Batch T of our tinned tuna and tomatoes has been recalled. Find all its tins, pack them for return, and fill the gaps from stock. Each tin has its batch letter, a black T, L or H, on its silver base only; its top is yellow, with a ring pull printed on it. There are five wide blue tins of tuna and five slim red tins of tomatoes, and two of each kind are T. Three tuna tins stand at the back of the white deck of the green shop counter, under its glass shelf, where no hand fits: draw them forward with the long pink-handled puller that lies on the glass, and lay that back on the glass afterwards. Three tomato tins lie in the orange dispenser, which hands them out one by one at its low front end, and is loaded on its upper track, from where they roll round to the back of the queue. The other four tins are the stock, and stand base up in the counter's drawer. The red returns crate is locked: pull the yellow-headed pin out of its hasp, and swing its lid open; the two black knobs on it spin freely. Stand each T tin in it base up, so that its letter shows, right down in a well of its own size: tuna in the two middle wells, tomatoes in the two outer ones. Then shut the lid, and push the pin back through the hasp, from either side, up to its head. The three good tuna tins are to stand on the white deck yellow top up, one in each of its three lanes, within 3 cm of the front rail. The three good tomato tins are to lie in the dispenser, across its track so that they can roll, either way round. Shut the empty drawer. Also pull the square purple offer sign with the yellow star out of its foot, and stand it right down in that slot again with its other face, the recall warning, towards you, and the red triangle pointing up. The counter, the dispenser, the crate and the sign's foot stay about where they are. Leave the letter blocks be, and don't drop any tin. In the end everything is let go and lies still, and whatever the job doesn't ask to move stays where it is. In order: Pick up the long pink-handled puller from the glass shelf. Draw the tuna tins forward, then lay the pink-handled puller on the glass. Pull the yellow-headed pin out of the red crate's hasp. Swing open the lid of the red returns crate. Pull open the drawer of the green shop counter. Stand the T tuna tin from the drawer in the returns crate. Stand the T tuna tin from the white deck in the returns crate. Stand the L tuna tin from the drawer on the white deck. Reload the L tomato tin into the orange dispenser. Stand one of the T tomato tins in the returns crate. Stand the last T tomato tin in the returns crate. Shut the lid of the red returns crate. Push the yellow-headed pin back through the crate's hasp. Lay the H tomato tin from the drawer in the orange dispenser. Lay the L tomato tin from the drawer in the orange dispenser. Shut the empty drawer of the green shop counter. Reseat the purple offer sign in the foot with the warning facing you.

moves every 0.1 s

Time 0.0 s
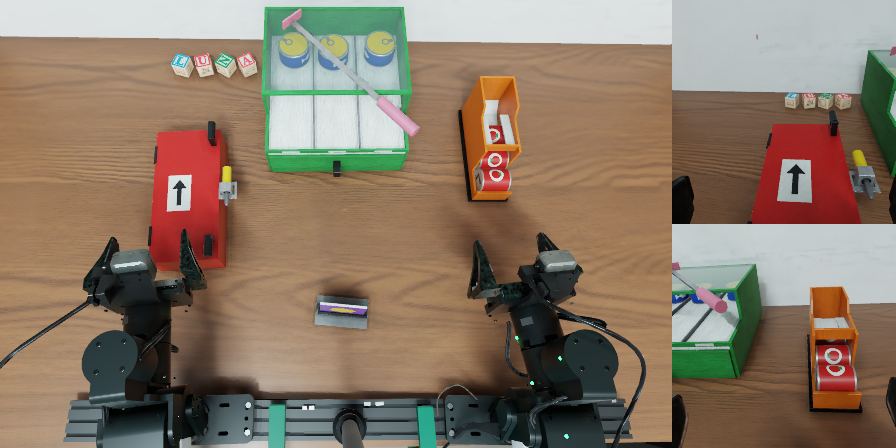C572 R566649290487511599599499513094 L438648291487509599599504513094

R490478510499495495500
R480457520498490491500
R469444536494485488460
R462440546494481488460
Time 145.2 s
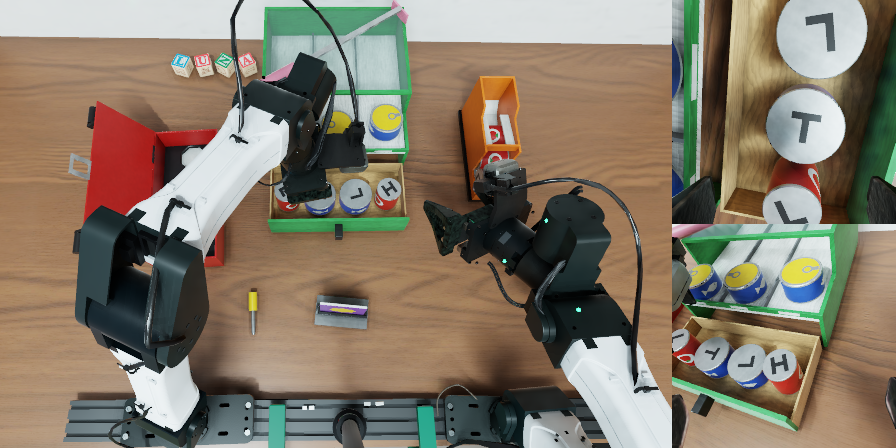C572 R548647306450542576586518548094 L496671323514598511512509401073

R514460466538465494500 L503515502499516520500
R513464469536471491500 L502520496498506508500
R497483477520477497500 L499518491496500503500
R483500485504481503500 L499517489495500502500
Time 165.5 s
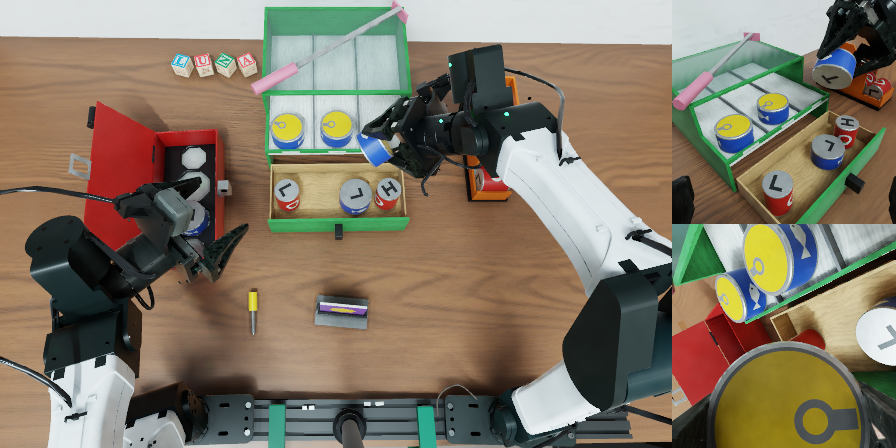C572 R519653331432568528559573466060 L466639300569521569571500429093

hold
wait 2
R503486492494503507490 L511489506495503494500
R505472483487507514490 L522479511490506488500
R501466472475509522490 L536474516480509480500
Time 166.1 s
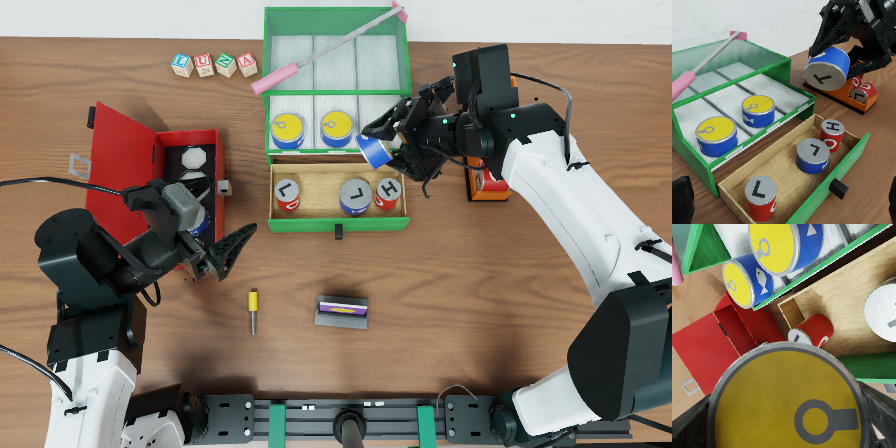C572 R519648327428565525553574460060 L471638300574521564567491426093

R499467469467511527490 L543472521472510475500
R498473468459511529490 L548477520464510473500
R498478466454511529490 L550481519459509474500
R501477470458510525490 L552482517458509476500
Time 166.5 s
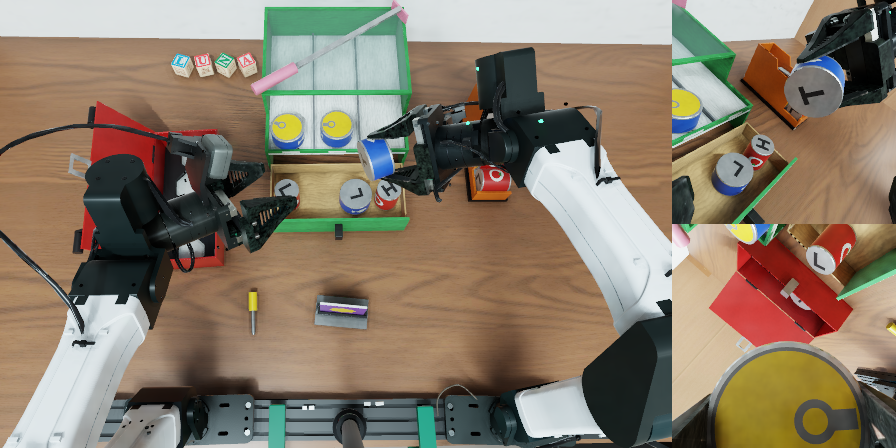C572 R518639317415552513528564429060 L487635306587522545549448430093

R504476474463509522490 L554483516457509478500
R498489485474504515490 L548480514462508481500
R491505494481500509490 L542474513468507484500
R493512498487499505490 L525487504477504489500
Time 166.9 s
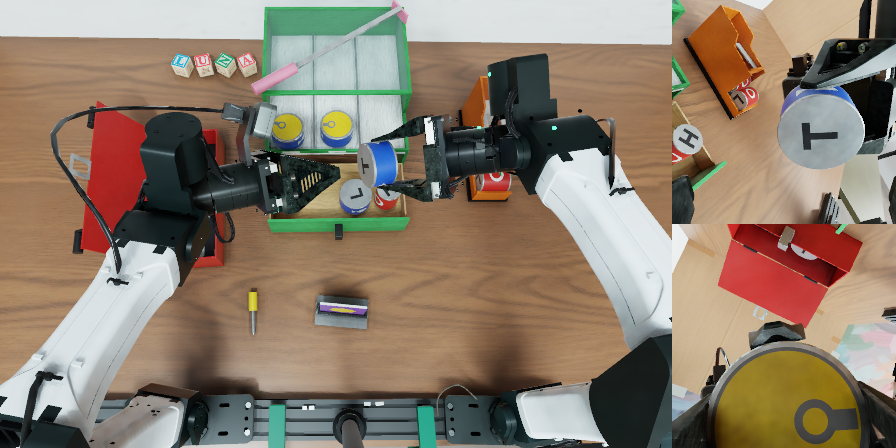C572 R517634312409542508516550415060 L502633310593521530534419453094

R496514501491499503490 L513504496483503494500
R498514502492499502490 L506508494489502497500
R498513502493499502490 L505508495493503498500
R498513502493499501490 L505505496495503498500
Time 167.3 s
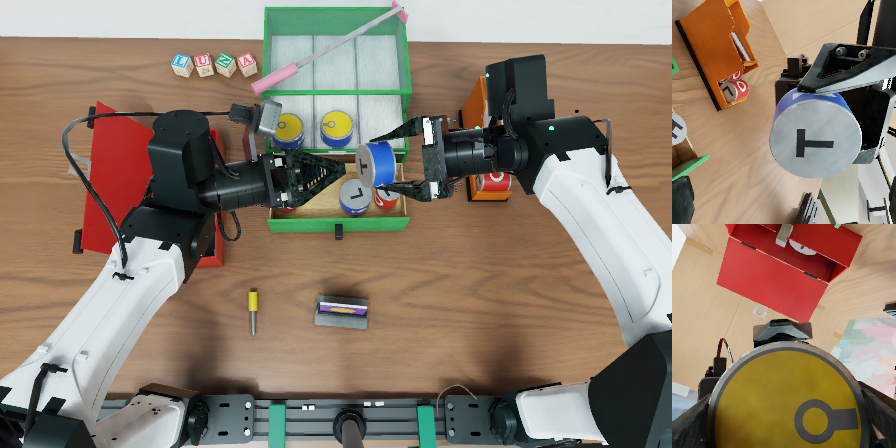C572 R517635312409541506515548414060 L503634310593521529532414461094

R498513502494499501490 L505504496496503498500
R499511502495499501490 L505503496497503498500
R499505500497499501490 L505502496498503498500
L504502497498503499500
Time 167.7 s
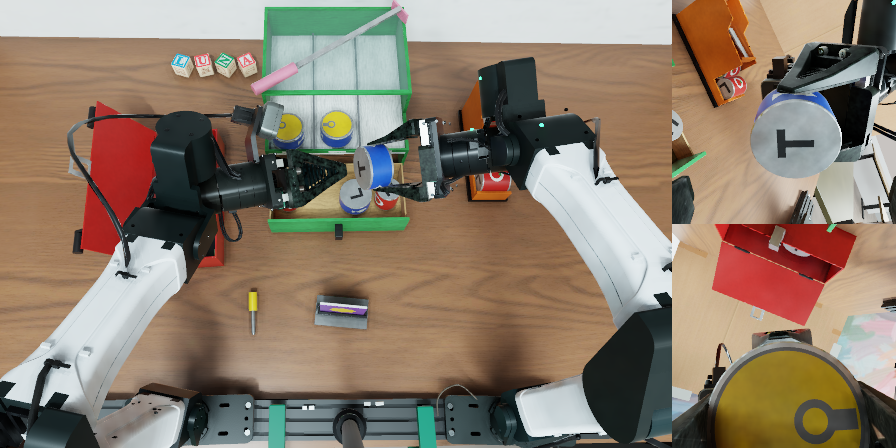C572 R516638313409540504516545412060 L503634309594521528531413462094

L502501498
hold
hold
hold
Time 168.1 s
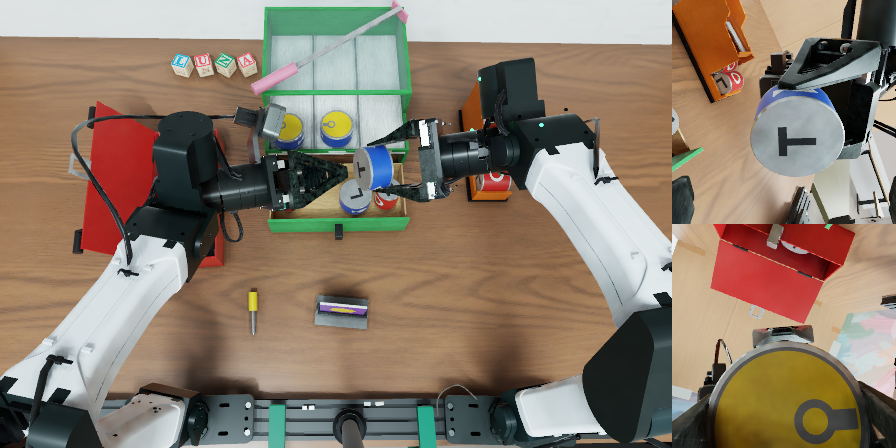C572 R516638312408540503516544411060 L504635308595521525529412463094

hold
hold
L500498501
L500498501
L512493508503498501500
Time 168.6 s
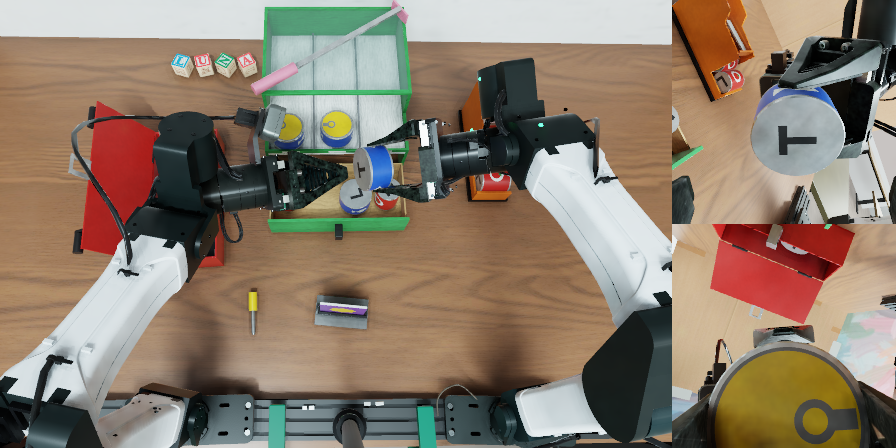C572 R516638312408540503516544411060 L504635308595521525529412463094

L525488516505496503500
L530489519505494504500
L527492521504492503500
L520495523503491502500
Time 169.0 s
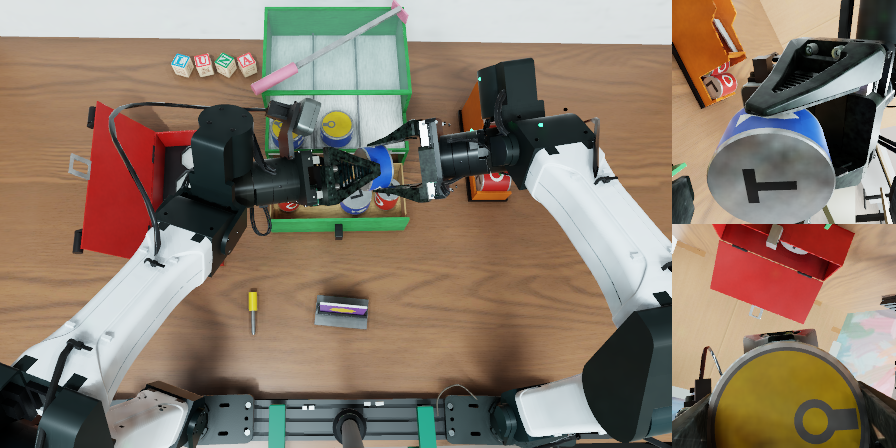C572 R516638312408540503516544411060 L515634310594523524531414461094

L517495524503490502500
L509502513500494501500
L503509500497498500500
L499508499
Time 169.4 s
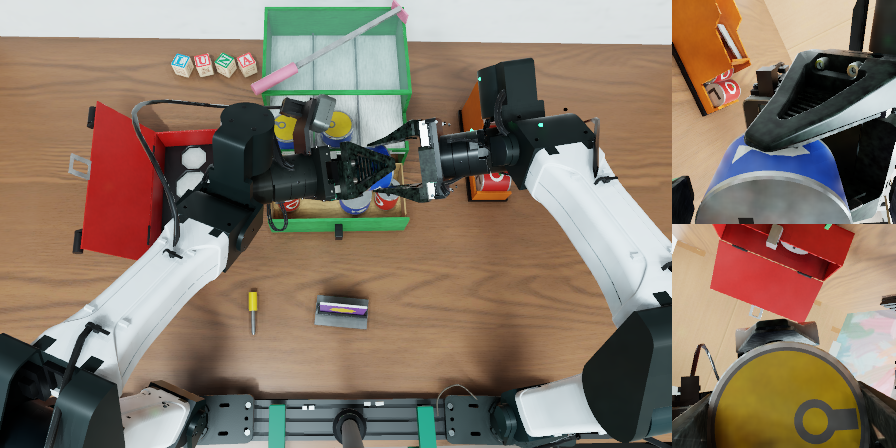C572 R516638312408540503516544411060 L518635312593524526533414462094

L499508499
L499508499
L498508499
L498507499
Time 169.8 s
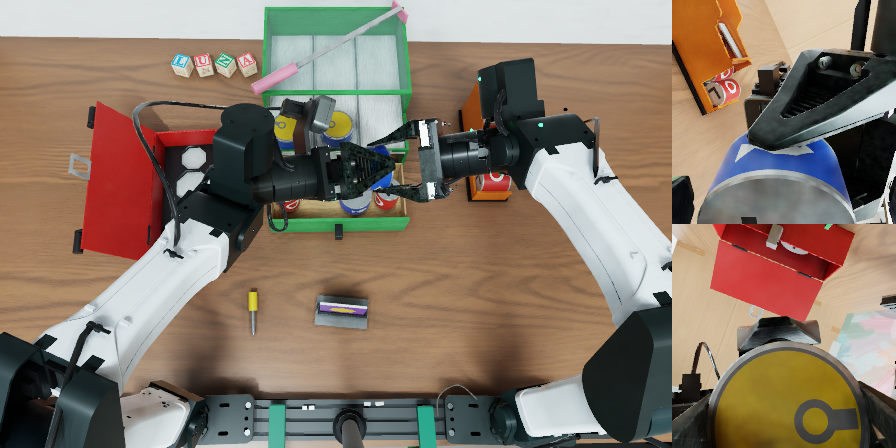C572 R516638312408540503516544412060 L518636312593524526533413463094

L499507499
L499505500
L499504500
L499502500
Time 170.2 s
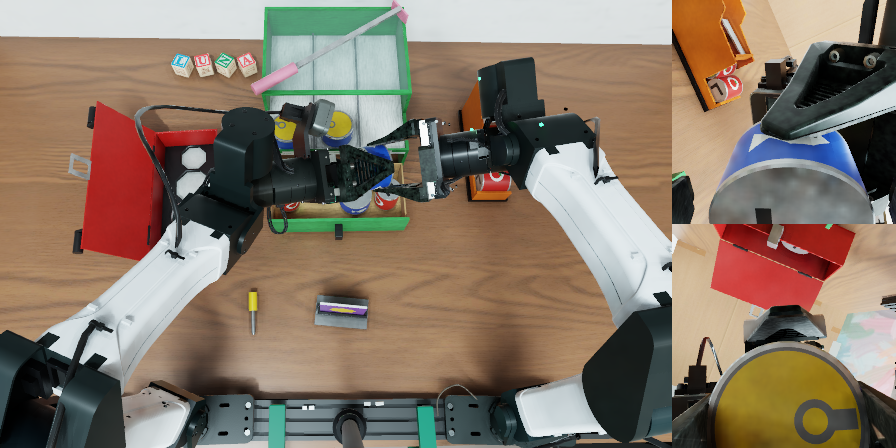C572 R516638312408540503516544412060 L518637311593525526533413464094

hold
hold
hold
L499499501501500501460
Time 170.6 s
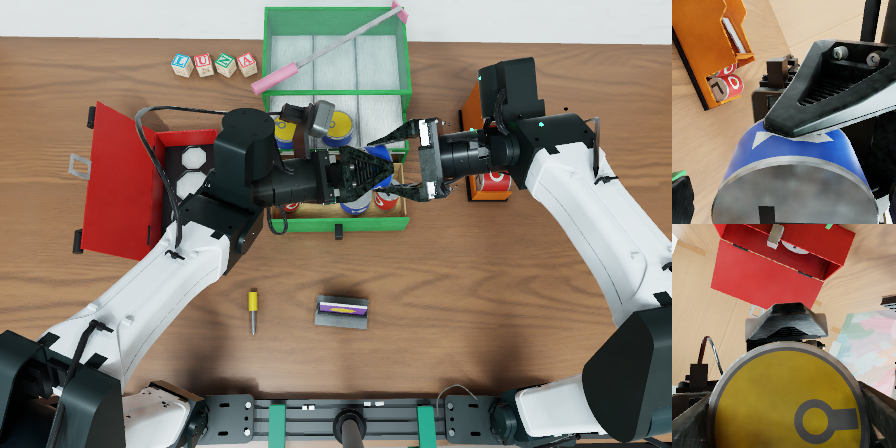C572 R516638312408540503516544412060 L518638311593525526533413464083

L499499501501500501460
L499499501501500500460
L499499502501499500460
L499500502501499501460
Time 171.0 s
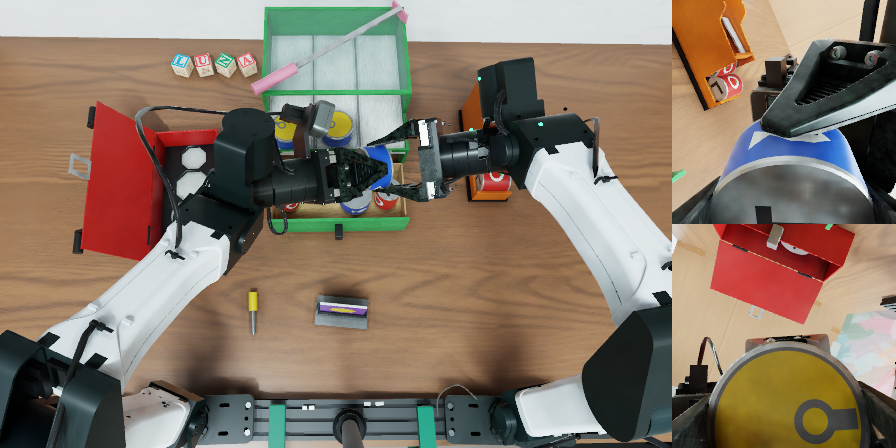C572 R516638312408540503516544412060 L518638311593525526533413464060

L499500501501499501460
L499499501
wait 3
R500500500500500500526
R500499500500500500526
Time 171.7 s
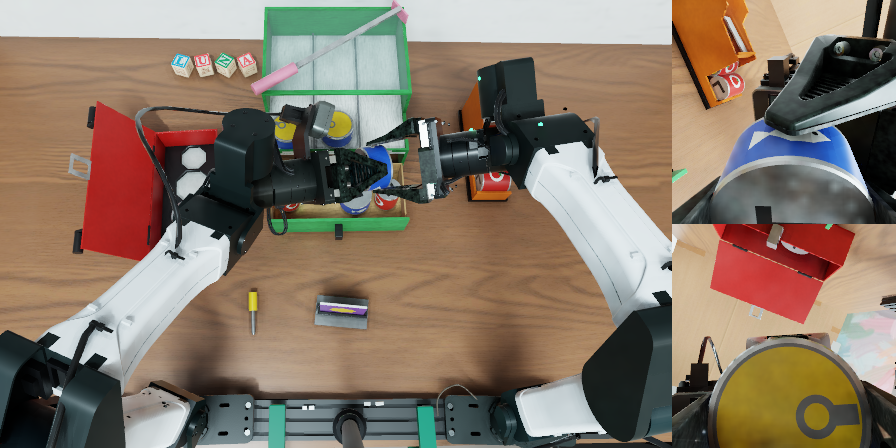C572 R516638312408540503516544412064 L518638311593525526534413465060

R500499500500500500520 L500498501
R501503499 L502494500502501498490
R519500508502501499500 L502493499501502498490
R537495516505502498500 L502494499
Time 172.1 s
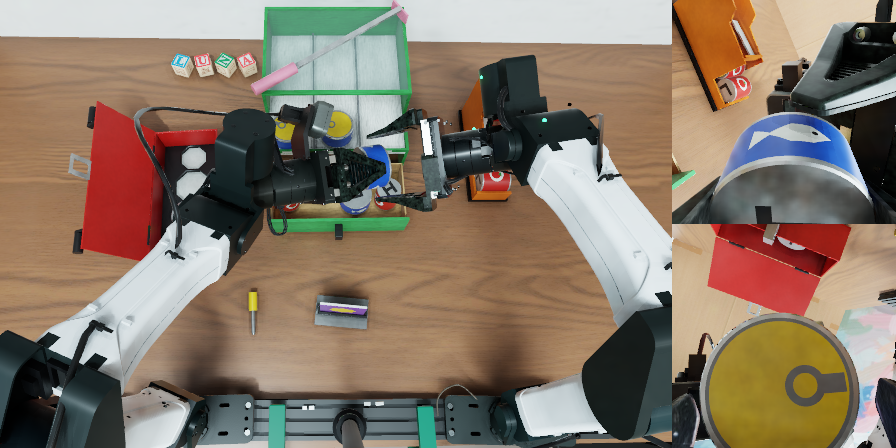C572 R518636312408540502516542410084 L518639312592527528536414465060

R544499515523500496500 L481473504505498501490
R541508506540497493500 L461452510510493503490
R530510493549493490500 L443455533509485514490
R526505485552492488500 L436464555507478523490
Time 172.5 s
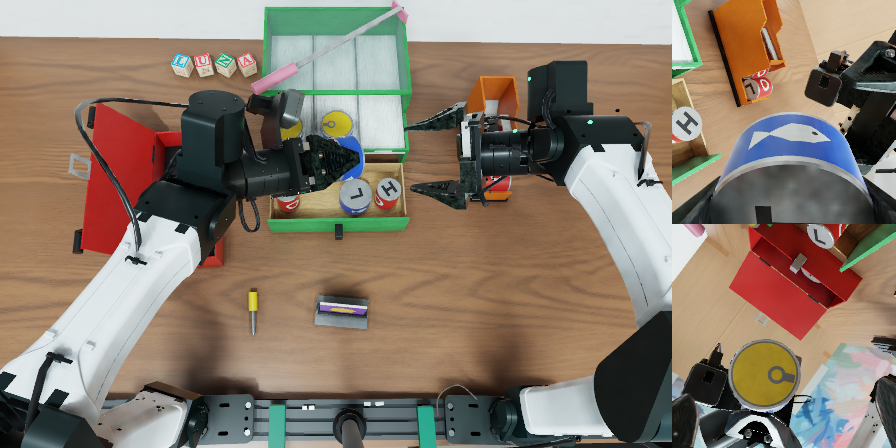C572 R529637315409540514518566427084 L508635313588536532545415473060

R524501485554492486510 L430486557504477531490
R524503486553493485510 L424505554500478536490
R523506486552494483505 L419521544497482538490
R523508486550495481500 L418527538496486538490
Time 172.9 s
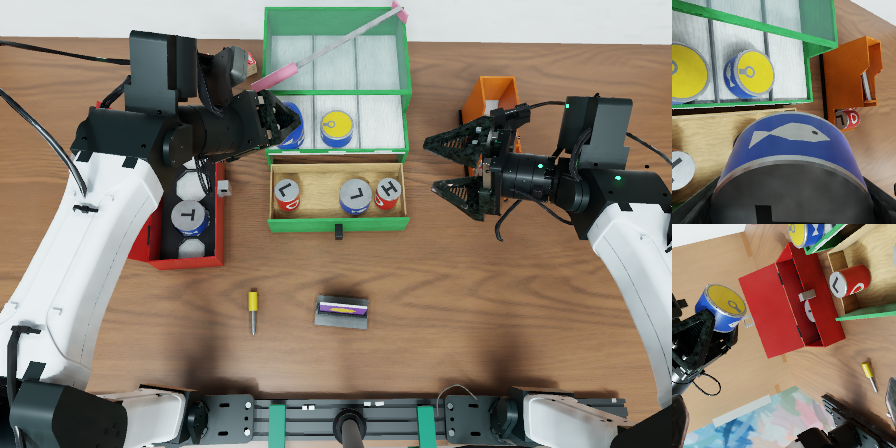C572 R536634311413537532533593484094 L482637328558568544578437495060

R523509486550495479500 L419534528494490537490
R523509486550496478500 L420540520491493536490
R522511486549497476500 L423546512488497534490
R521511486548498475500 L424549507486499532490
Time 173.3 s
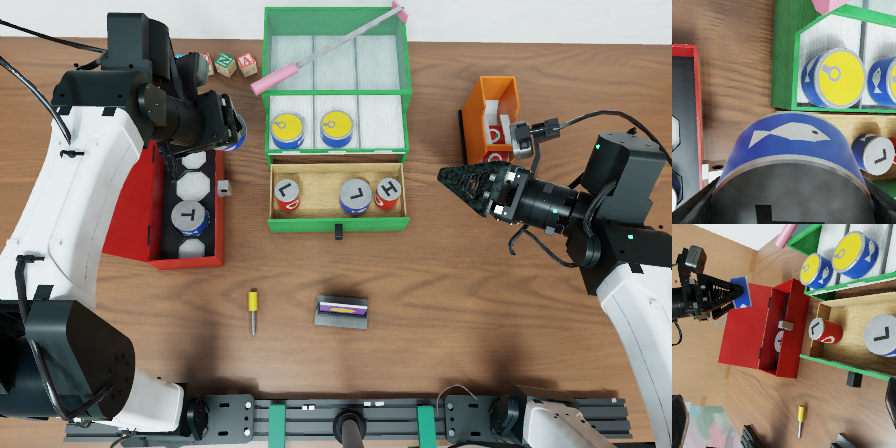C572 R542633307417531546550579535094 L459652332528589535594467508060

R521512486547499473500 L427552502484501529490
R521513486546500472500 L429554498483502527490
R521515487545502470500 L432545496484503525490
R522516488544503468500 L435535494486503524490
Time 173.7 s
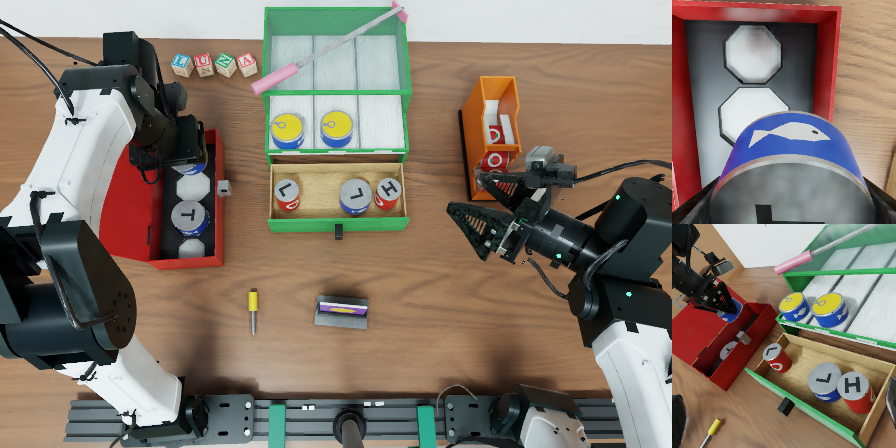C572 R547633302424524560564535568094 L440670330506599516599492509060

R519512487541503471500 L467523496491502514490
R516507486538501474500 L497516497495501505490
R506513491519499485500 L507509498
R497521496502498496500 L506507498
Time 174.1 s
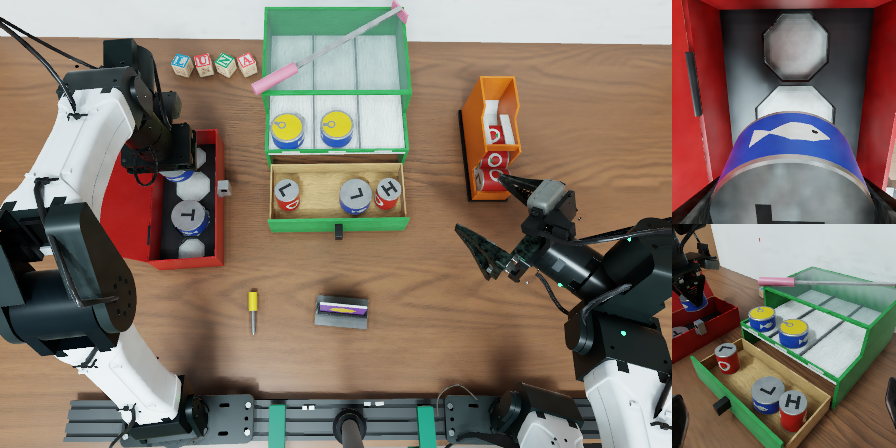C572 R551633298428518567567494574094 L436674330499599512600500507060

R496521499495499500500 L503508497
R498519499494500501500 L501508496497498500490
R499515498495500501500 L501508496497498500490
R499515498495501501500 L501508496497498500490
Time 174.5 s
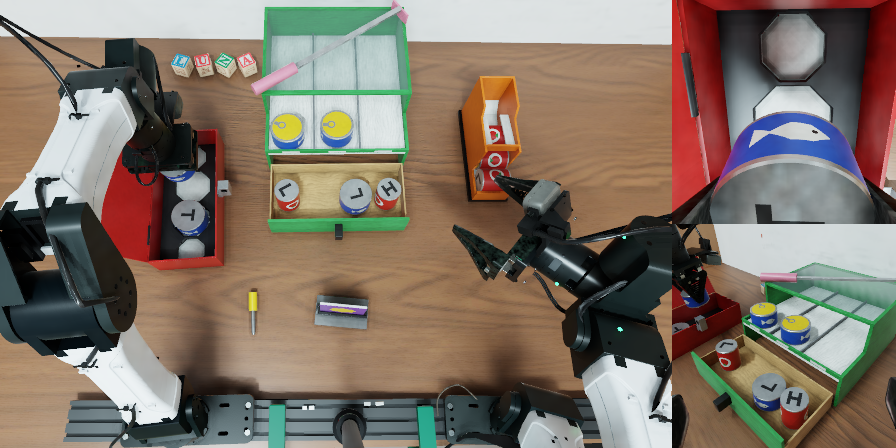C572 R550634298427519566567495575094 L436674330499599512600500507060

R500514498496501501500 L501508496498498500490
R500514498496501501500 L501506496
R500511499497501501500 L500504498
R500506500 L500501499
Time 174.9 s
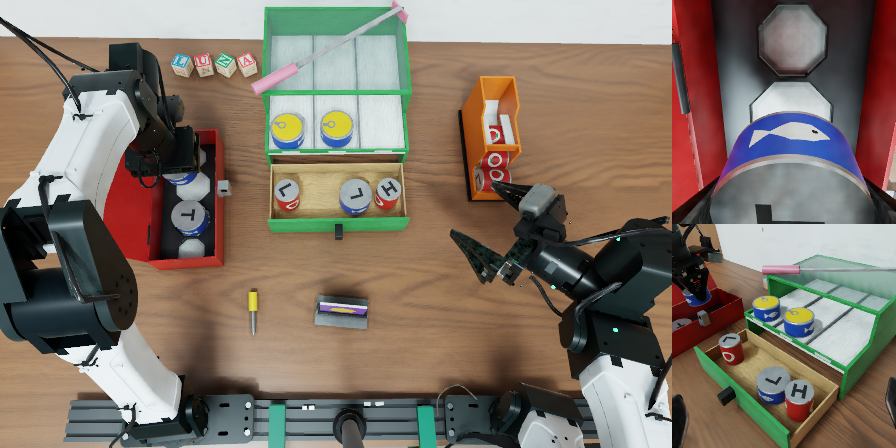C572 R550637298427520565566498575094 L436676329499599510600500508060

R500503501
R501502501
R501501501
hold
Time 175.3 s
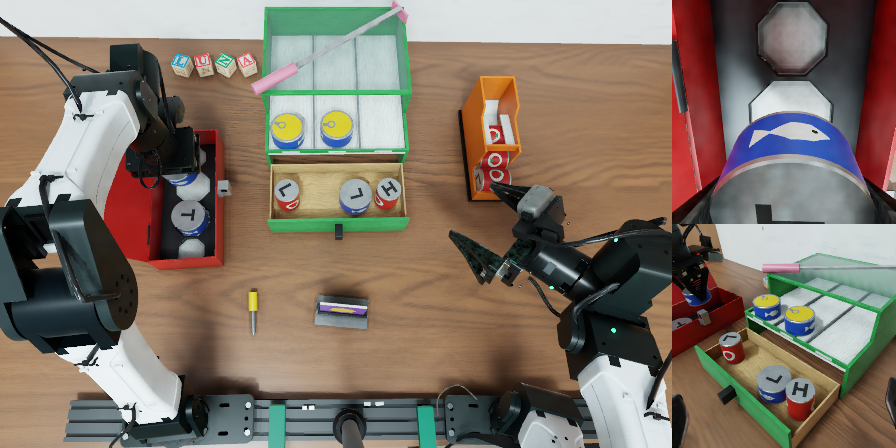C572 R550638298427520565567498575094 L436676328500600510600500509060

hold
hold
hold
hold
L500513500497500501490
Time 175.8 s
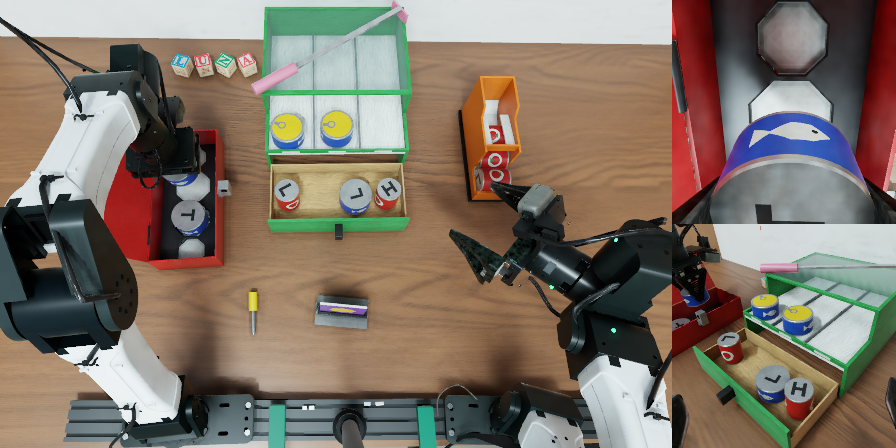C572 R550638298428520566567499574094 L436676329500599510600500509060

L500526499495500501490
L499535499493500501490
L498536497492500501490
L498528498494500501490
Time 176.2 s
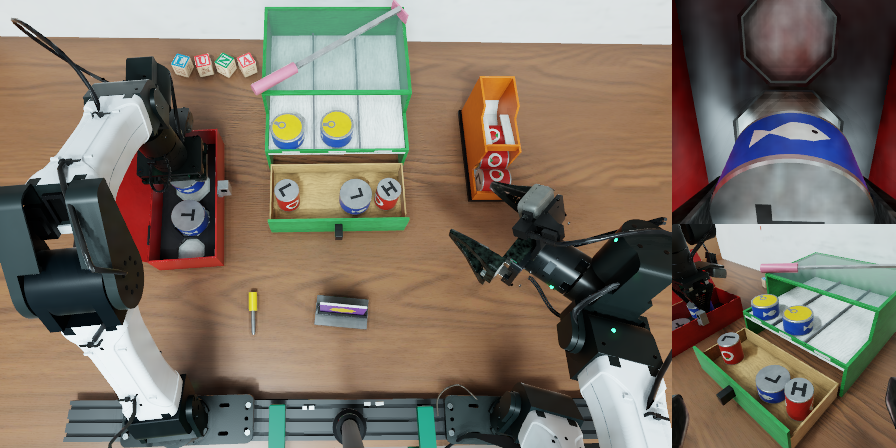C572 R550638298428520566567499574094 L437686329500600504600500508060

L498521499496500501490
L498512499
L498507498
L498504499
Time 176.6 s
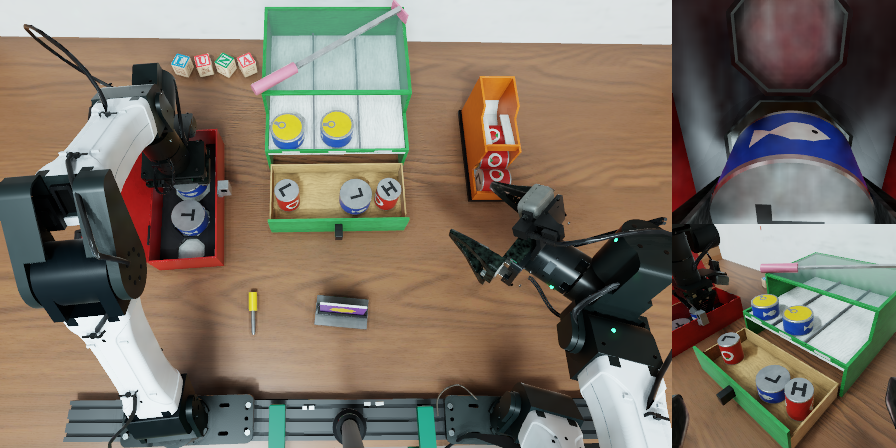C572 R550638298428520566567499574094 L437690329500600502600500508060

L498503499
L498503499
L498503499
L498503499
L498502499
hold
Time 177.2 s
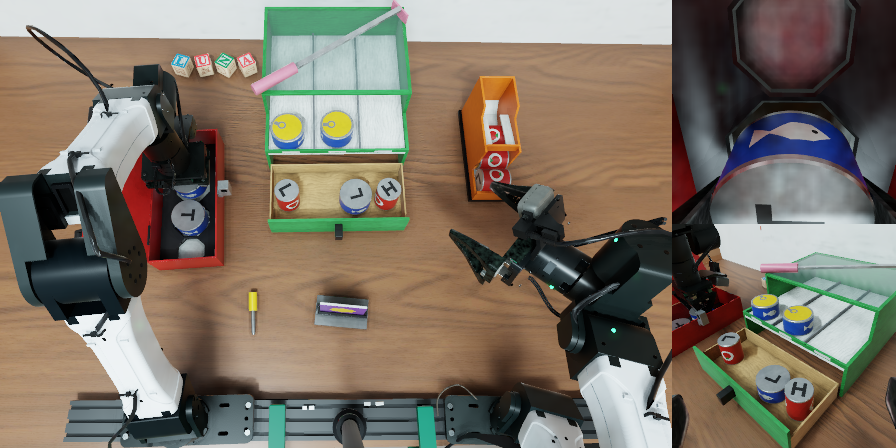C572 R550638298428520566567499574094 L436690328499600501600500508060

hold
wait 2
L500506500
L500511500498500500490
L500510499
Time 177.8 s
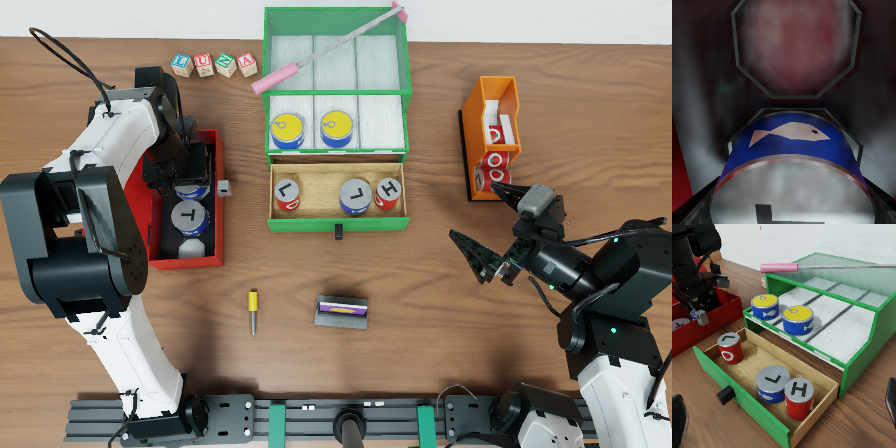C572 R550638298428520566567499574094 L436693328499600500600501508060

L500506499
hold
hold
L500500501500500500514
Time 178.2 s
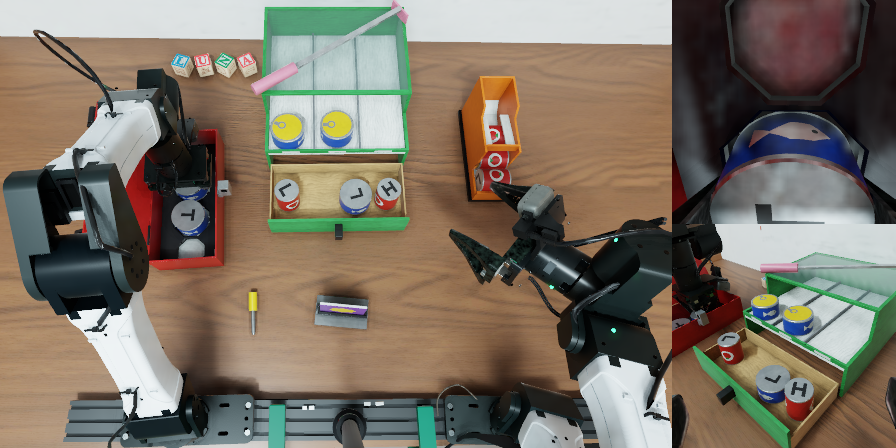C572 R550638298428520566567499574094 L436693328499600500600501508060

L500500501500500500509
L500500501500500500508
hold
L500479501504500500500
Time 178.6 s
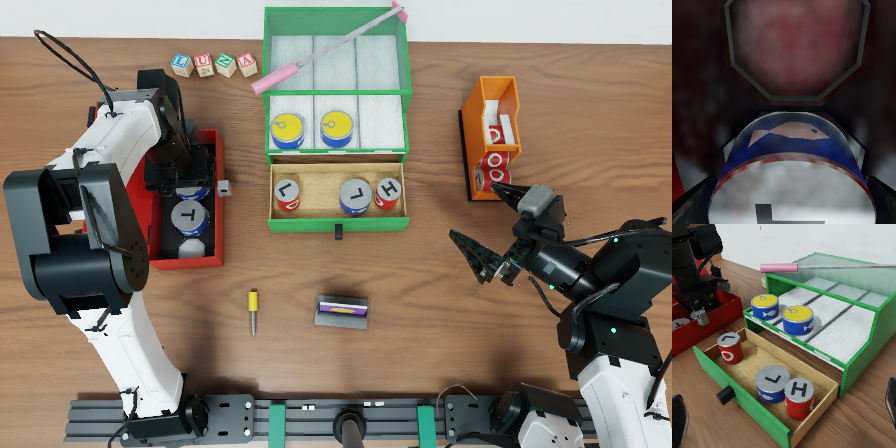C572 R550638298428520566567499574094 L436693328499600499600501508069

L500458501508500501500
L500438502512500501500
L500424502516500501500
L516413509516511502500
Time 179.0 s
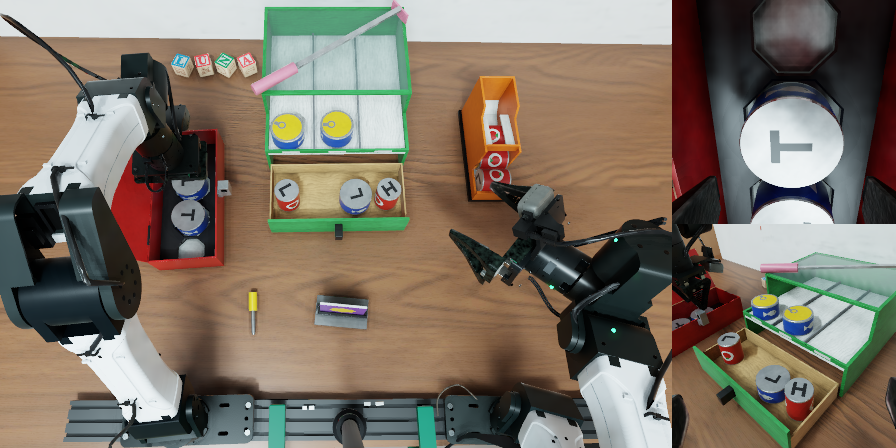C572 R550638298428520566567499574094 L437679327498600507600501508069

L531408514514522502500
L546422518509532502500
L551438516504536502500
L557449509502540502500
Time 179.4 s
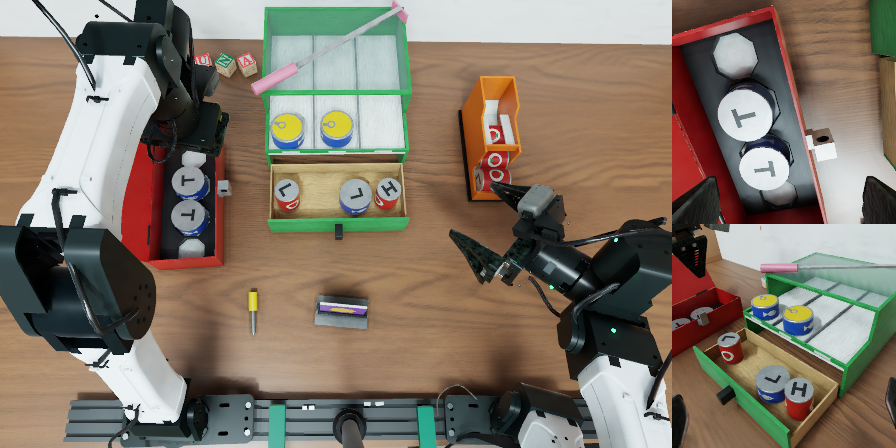C572 R550638298428520566567499574094 L452655330499599511598503478069

L561459508501543502500
L567469503501547502500
L571474500502549502500
L573500496501550502500
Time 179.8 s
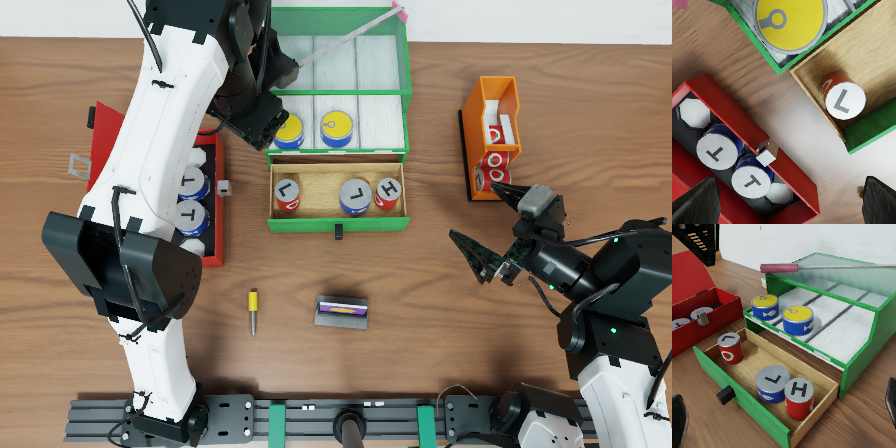C572 R550638298428520566567499574094 L475646330502600510576505435069

L573524495500550502500
L567542491499547503500
L560551486497545504500
L552556482496541504500
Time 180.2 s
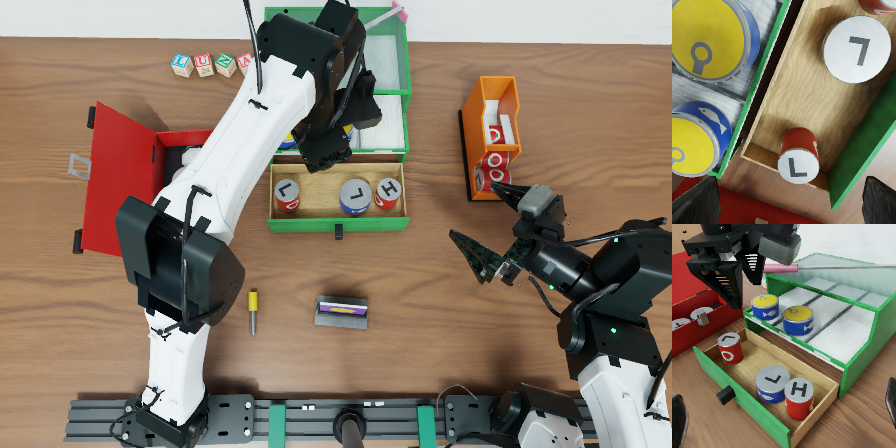C572 R550638298428520566567499574094 L497656329504599510542508410069

L547558482497538503500
L538552483498533503500
L530545484498530503500
L516527489498518502500
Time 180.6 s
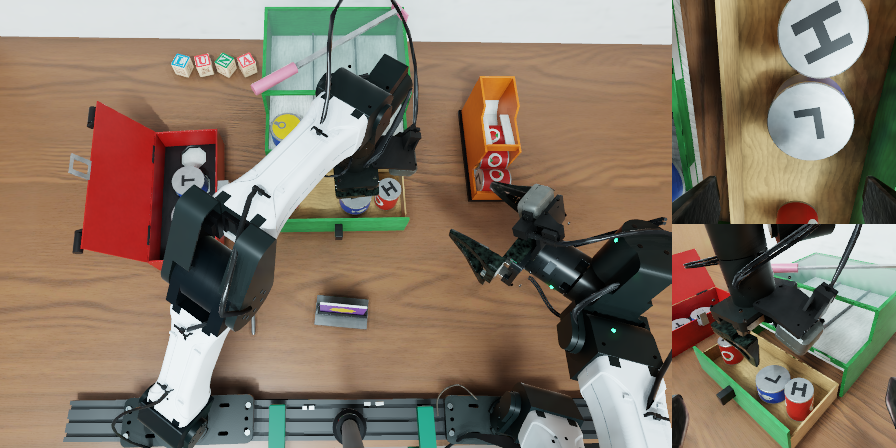C572 R550638298428520566567499574094 L513674324504600508505508400069

L505513493498506501500
L499505496
L499503497
L499502497
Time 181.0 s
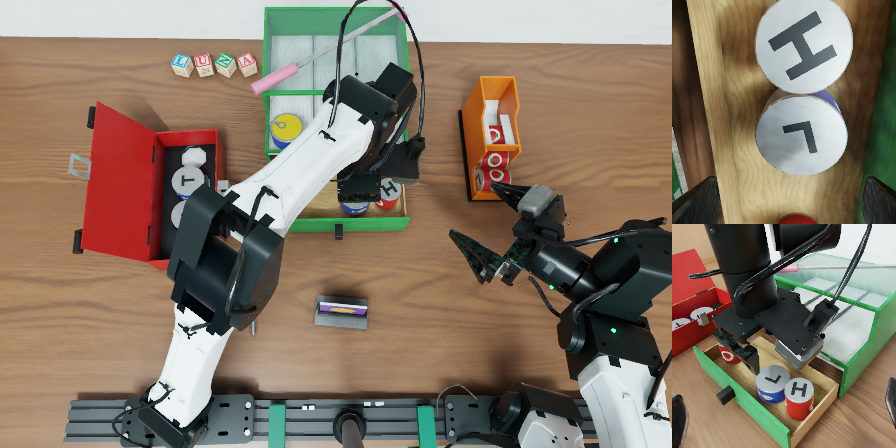C572 R550638298428520566567499574094 L514676324504600507502507400069

L499502498
L499502498
L499502497
L499502498
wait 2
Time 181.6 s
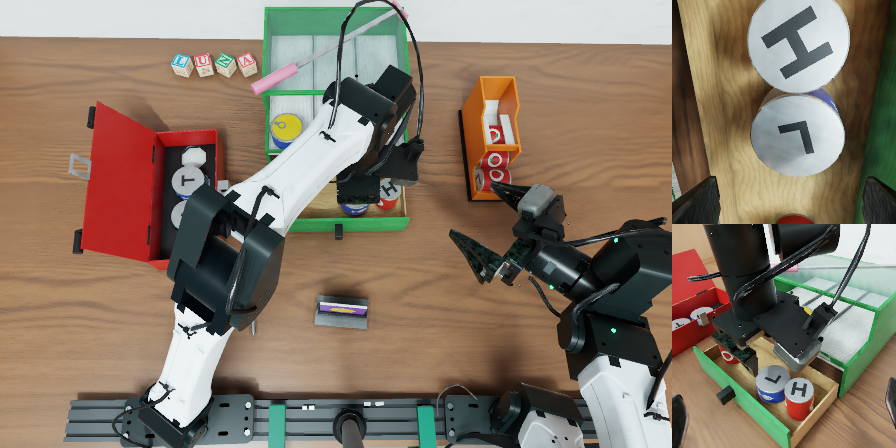C572 R550638298428520566567499574094 L514677323503600507502507400069

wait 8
L500512500498500501500
L501526500496500502500
L500535499494500503500
L499542497492500504500
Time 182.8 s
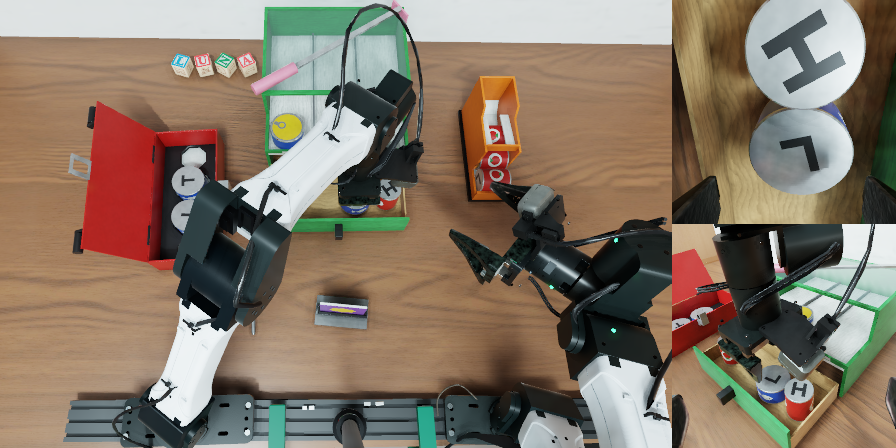C572 R550638298428520566567499574094 L514682324502600505502505400069

L499537497493500503500
L500529498495500502500
L501519498497500501500
L500513498497500501500
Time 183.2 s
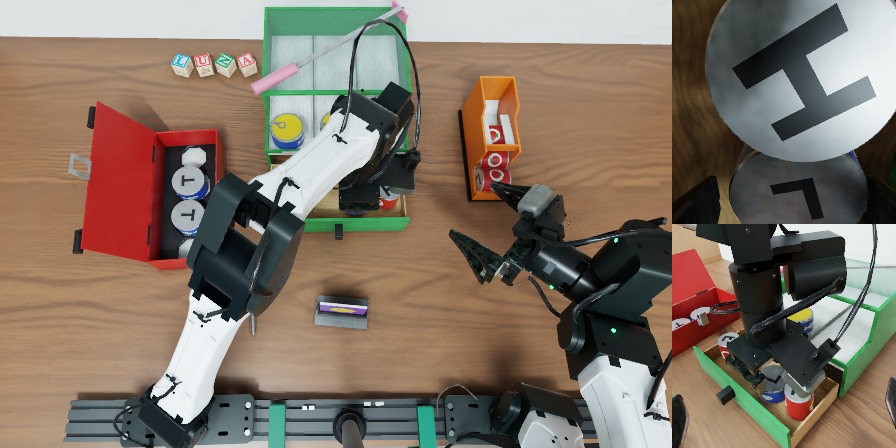C572 R550638298428520566567499574094 L514689323500600502502502400069

L500511497497500501500
L500510497
L500509498
L499509498
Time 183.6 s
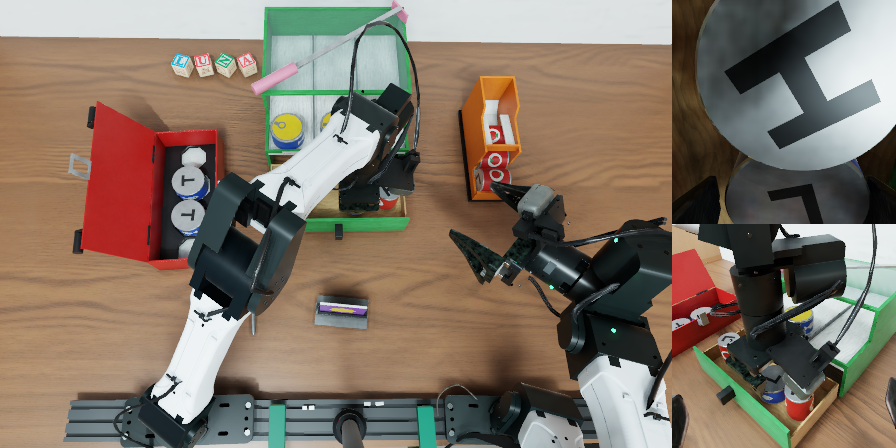C572 R550638298428520566567499574094 L514690323500600501502501400069

L500507498
L501503499
hold
L501499501
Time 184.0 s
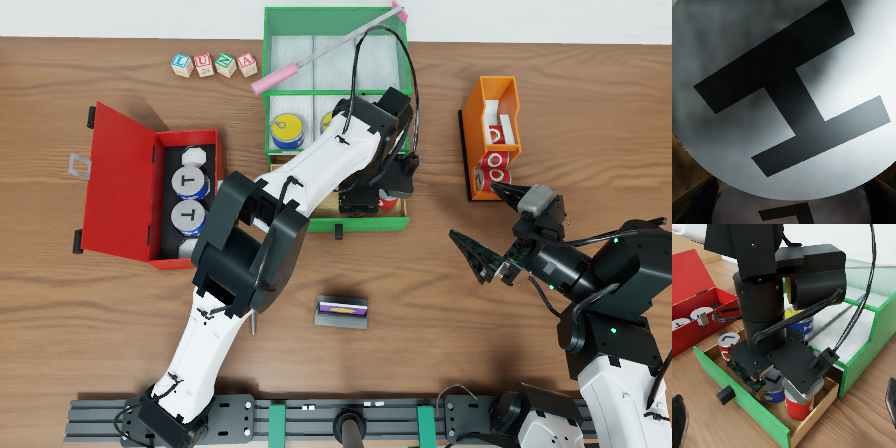C572 R550638298428520566567499574094 L514692323499600499502499400069

L501498502
L501498502
L501498502
L502498502
L501498502
L501498502
L501498501
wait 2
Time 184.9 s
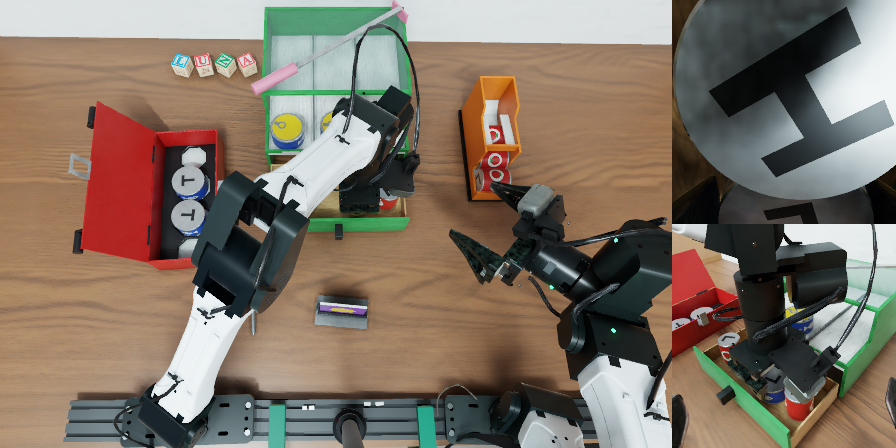C572 R550638298428520566567499574094 L515692323500600500502500400069

hold
L500500500500500500460
L499500500500500500460
L499500500500500500460
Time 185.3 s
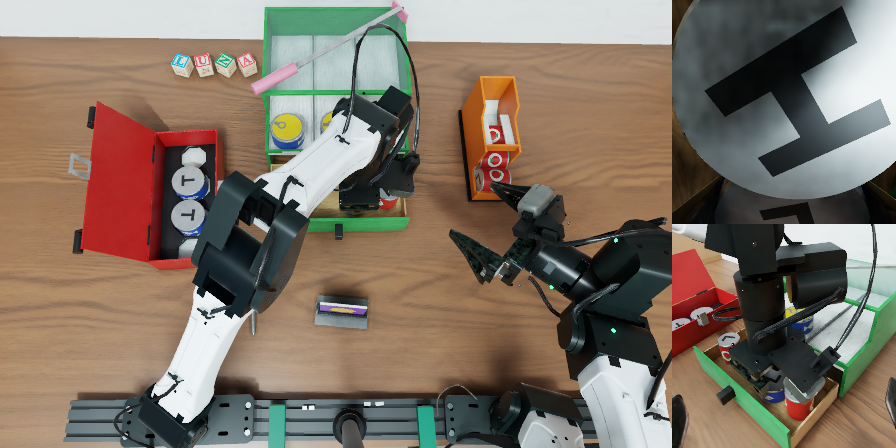C572 R550638298428520566567499574094 L515692323500600500502500400059

L499500500500500500460
L500500500500500500460
hold
L499476500503500498490
L499452500506500496490
L499433499509499493490
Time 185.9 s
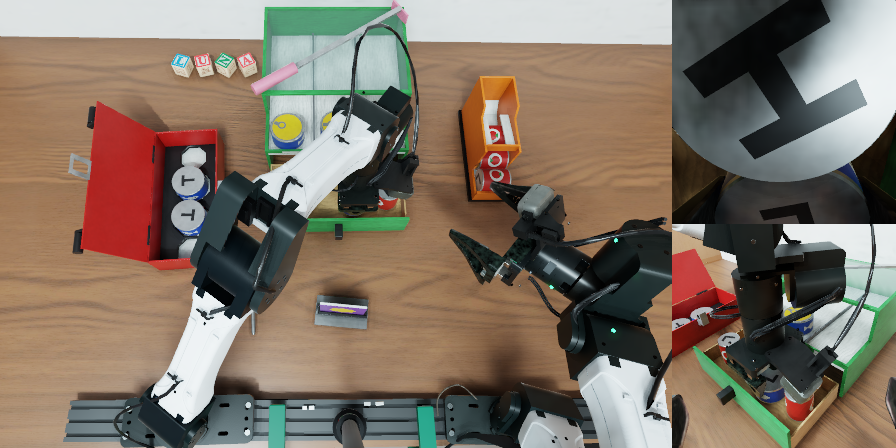C572 R550638298428520566567499574094 L514689322499600499502499400059

L500416501513499490490
R497492506491499506500 L503423510514485479490
R494484511482499512500 L505442516512472470490
R490481517469500519500 L505461511504463464490
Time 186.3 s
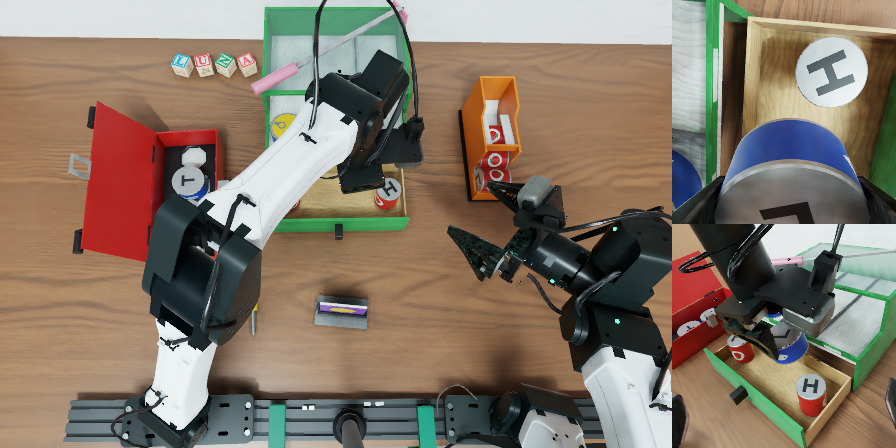C572 R549637299426524562566513574094 L516669327521596517518513403059

R488481519462500523500 L503471500496461463490
R487488519455502525500 L507468492491463460490
R487492519452503525500 L510459490489466456490
R487493518451505524500 L508451487487468453490
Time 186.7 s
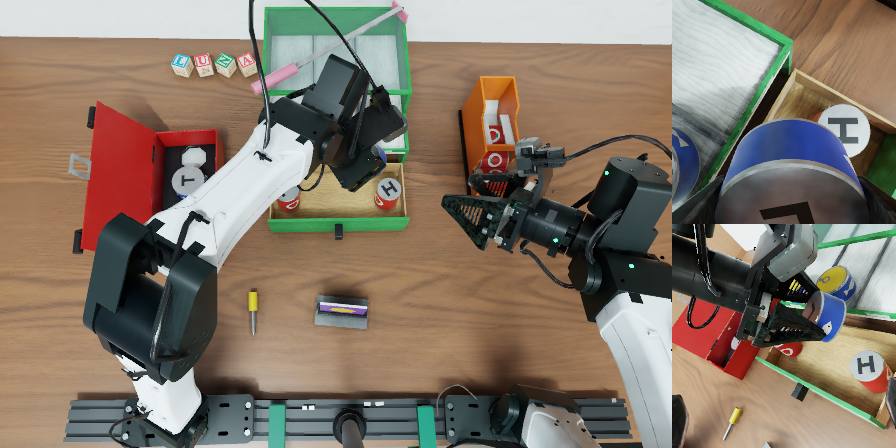C572 R545636305420533550558560554094 L518663329549583528555495417060

R487494518451506523500 L505449485484471452490
R486495518450506522500 L502448477480476451490
R485495518449507521500 L501448473477481450490
R485496517449508519500 L497447464473487450490
